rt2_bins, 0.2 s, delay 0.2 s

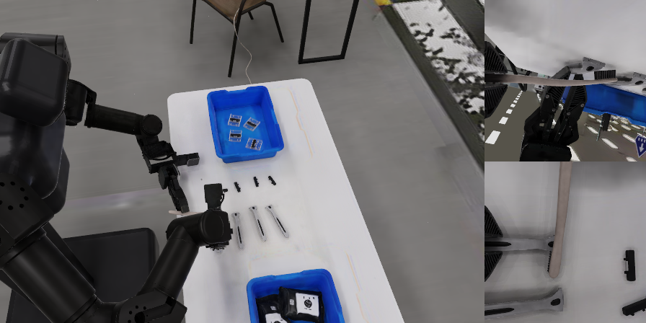R 386 -64 21, 2 38 -93, 100 -4 1, 14. L 291 27 47, 30 -95 -9, 25 -1 97, 10. Camera 377 -625 1163, 9 59 -81, 99 -16 0

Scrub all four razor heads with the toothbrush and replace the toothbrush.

0 128 128 128 128 128 128 255 121 128 130 128 128 128 255
